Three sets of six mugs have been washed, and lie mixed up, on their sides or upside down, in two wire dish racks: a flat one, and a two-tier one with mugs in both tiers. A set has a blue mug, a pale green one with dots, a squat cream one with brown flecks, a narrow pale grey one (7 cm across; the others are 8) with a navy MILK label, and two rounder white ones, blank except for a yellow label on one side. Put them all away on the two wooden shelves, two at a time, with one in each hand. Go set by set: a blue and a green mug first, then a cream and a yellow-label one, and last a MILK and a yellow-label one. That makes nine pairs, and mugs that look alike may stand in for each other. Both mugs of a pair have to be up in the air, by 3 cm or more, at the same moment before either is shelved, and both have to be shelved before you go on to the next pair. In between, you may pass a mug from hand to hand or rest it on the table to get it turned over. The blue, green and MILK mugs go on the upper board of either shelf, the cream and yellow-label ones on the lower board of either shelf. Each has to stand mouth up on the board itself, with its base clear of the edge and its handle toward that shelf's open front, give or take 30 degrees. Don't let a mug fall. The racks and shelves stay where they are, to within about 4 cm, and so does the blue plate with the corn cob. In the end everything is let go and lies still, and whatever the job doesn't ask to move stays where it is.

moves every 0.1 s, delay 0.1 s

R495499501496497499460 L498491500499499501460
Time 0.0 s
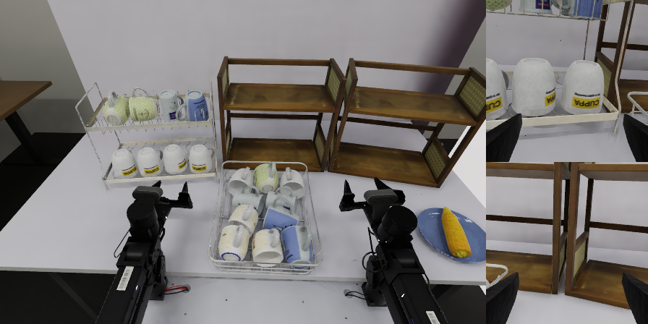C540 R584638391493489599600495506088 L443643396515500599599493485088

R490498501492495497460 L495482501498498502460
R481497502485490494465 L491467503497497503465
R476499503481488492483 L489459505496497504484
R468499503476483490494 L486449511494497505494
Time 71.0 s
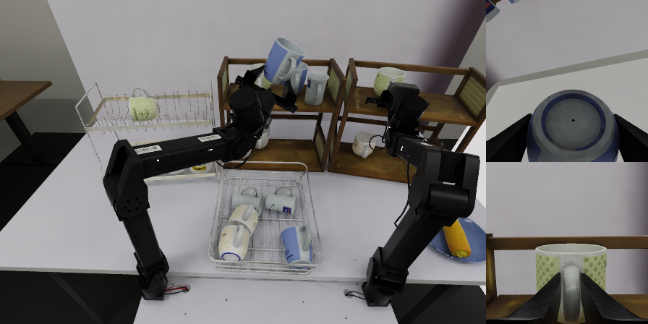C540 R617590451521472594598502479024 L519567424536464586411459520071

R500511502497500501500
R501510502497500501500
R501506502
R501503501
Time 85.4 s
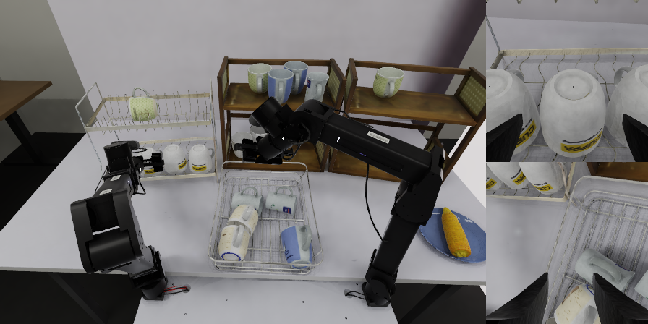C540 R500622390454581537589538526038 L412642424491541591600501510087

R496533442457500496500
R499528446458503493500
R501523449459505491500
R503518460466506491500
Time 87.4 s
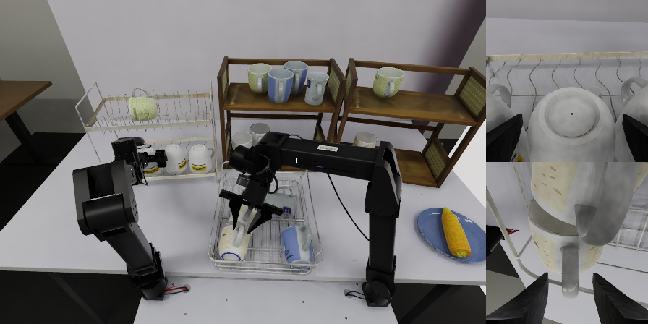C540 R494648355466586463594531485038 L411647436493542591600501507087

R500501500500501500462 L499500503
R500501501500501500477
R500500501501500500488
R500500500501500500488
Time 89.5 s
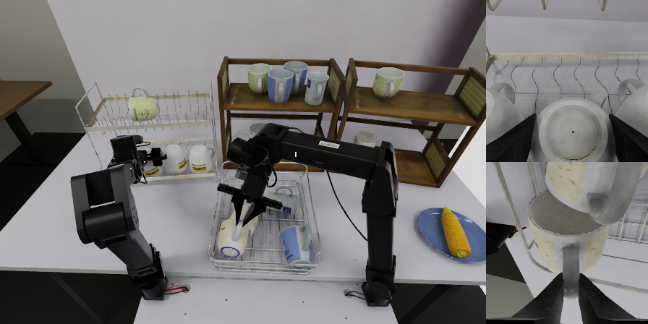C540 R493641356466587465594530485013 L412643433492544589600501509062

R495475489 L503461485503501501460
R497469495499500505490 L506467477504502501460
R499460501501500511490 L510475468504504501460
R507455515505501516490 L524485471503509499469
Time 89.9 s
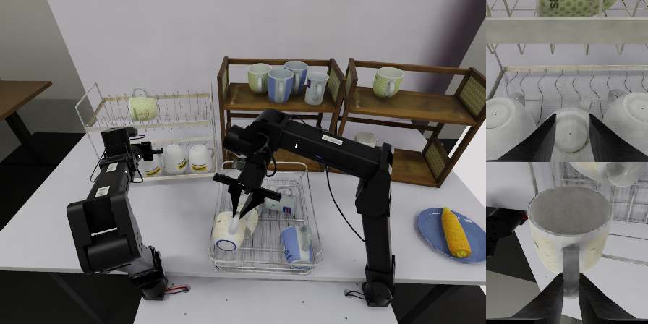C540 R492631355464587466593533486013 L413631424492541591600501509023

R513454524507501519490 L537484478505514497484
R500500500500500500490 L500500500500500500500
R500500500500500500490 L500500500500500500500
R500498497 L500497498
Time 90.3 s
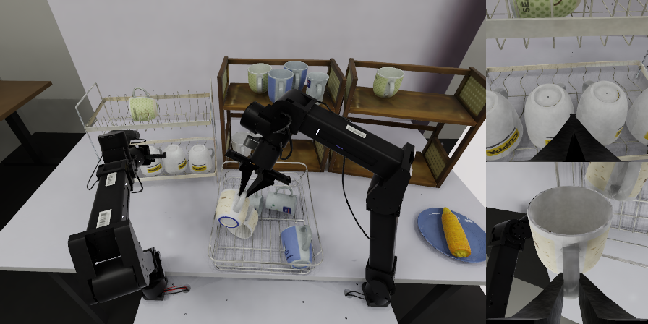C540 R496621362454585474589544486013 L420628418501539592600499500000

R503487505501501505490 L507489498504503501500
R498491499500499505490 L503495501
R496494496499498504490 L502495502
R496494496499499504490 L501496502
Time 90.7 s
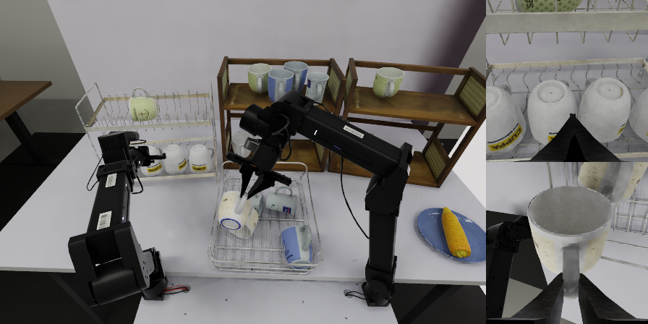C540 R496623362456586473590541485013 L419629417499540592600499501000

R496494496499499504490 L501495501
R496494497499499503490 L501495501
R498497498 L501497501
R499498499
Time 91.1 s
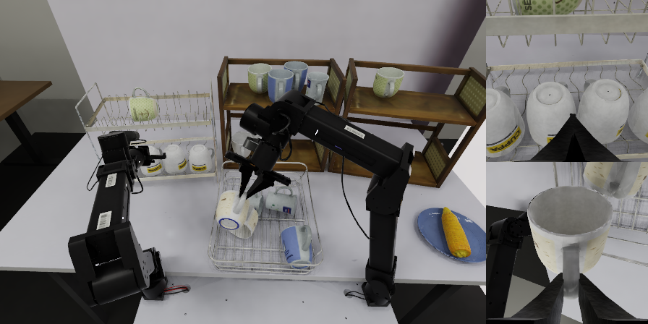C540 R496622361454585472589544486013 L419628417500539592600499501000

hold
hold
hold
R505491508503501505490 L487504504500497500540
R511483517506502509490 L474509508500493501540
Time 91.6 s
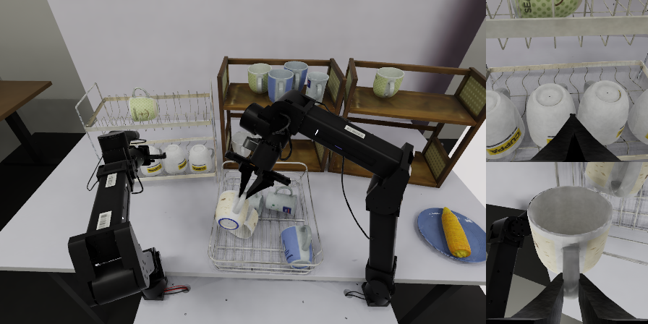C540 R496621361454584472589544486013 L420628418500539592600500501000

R524476531512504513490 L457517509500489502540
R534475540516506514490 L447522508499487502540
R545483546519508511490 L448526506499489502540
R551490548520509509490 L455528504500492501527
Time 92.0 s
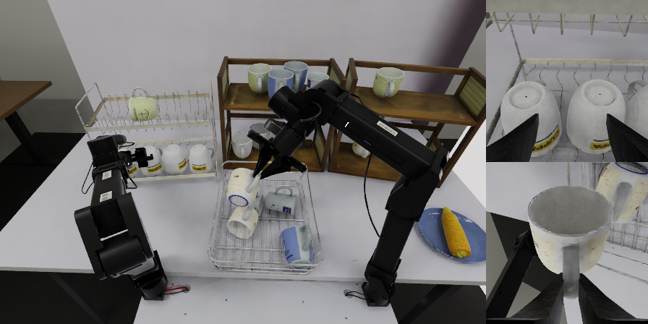C540 R507612372439579488579559487013 L402635421486540590599501515068

R556501547521511504490 L470525503500496500511
R558506545521512501490 L482520503500498499500
R560511542519513497490 L493510502
R562515540518513494490 L498504500
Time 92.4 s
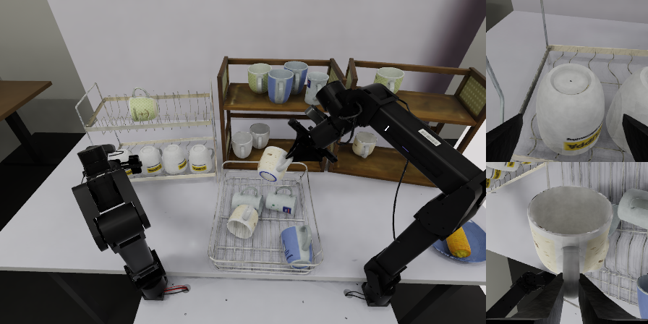C540 R530613388436575517574566489013 L391645422481541589598500521087

R564520535517513491490
R565522532515514490490
R565524528513514489490 L500502499
R565526526512514488490
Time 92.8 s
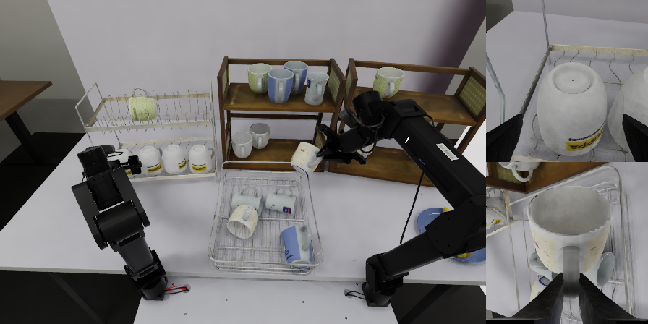C540 R555622399449576540578560484013 L391645423481541589598500521087

R566528522511514486490
R567527521511514485490
R568519526514513484490
R570510532517511483490
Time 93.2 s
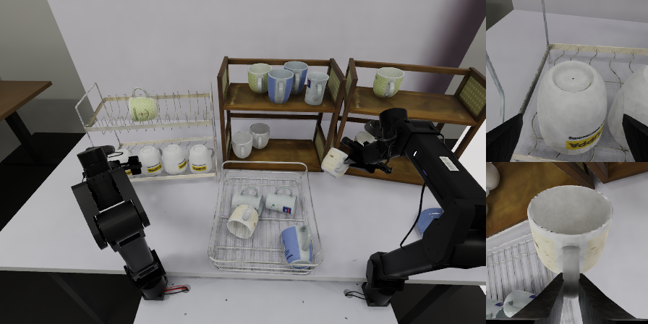C540 R579634405470578555583550474013 L391645422481541589598500521087

R569495540522508481490
R568486544524507479490
R569482542524505477490
R572483538523505475490
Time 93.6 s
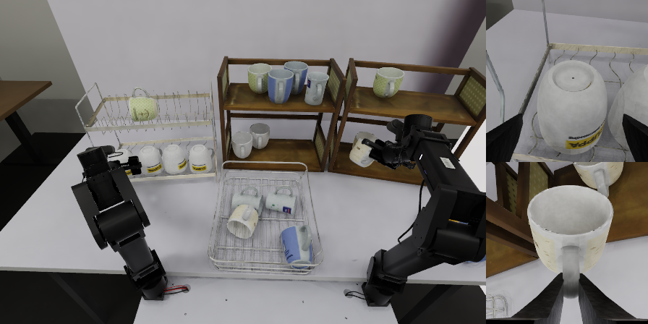C540 R604635418493567574589538474013 L391645422481541589598500521087

R572495531519505475490
R570506527516504475490
R559518520512502477490
R549522514509500479490
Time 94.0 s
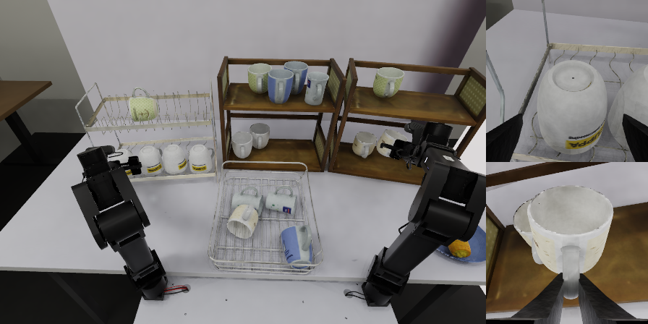C540 R630640427513552584595518474013 L391645422481541589598500521087

R534516509507499484490
R525508506507499487490
R514497505506500491490
R508492505505500494490
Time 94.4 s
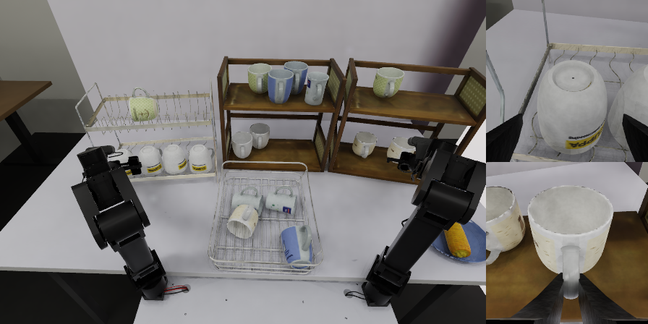C540 R641649429520547586597504476013 L391645422481541589598500521087

R505490504504501496490
R505492503503501497490
R505492502503501497490
R504492502503501498490
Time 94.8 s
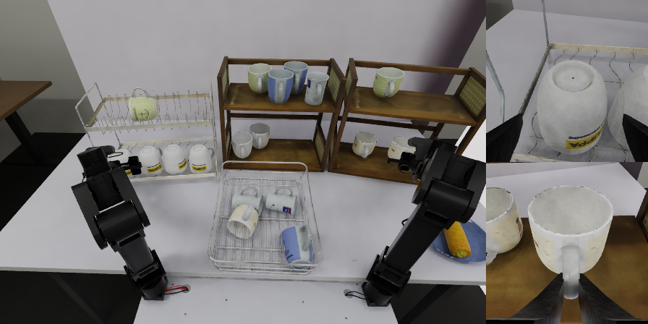C540 R641649429520545587597502476013 L391645422481541589598500521087

R504493502503501498490
R503495501
R502497500
hold
